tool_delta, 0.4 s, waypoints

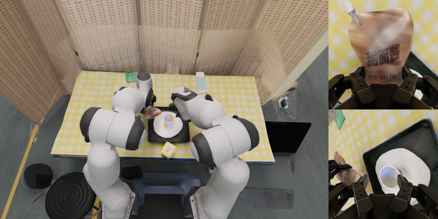R 87 1114 640, -50 83 25, 77 56 -30, 62. L -81 1128 673, 1 100 1, 76 -1 65, 70. Camera 1255, 2 86 51, 100 -3 0

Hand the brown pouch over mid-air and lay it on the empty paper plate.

R512500480543505510480 L479578466501500466460
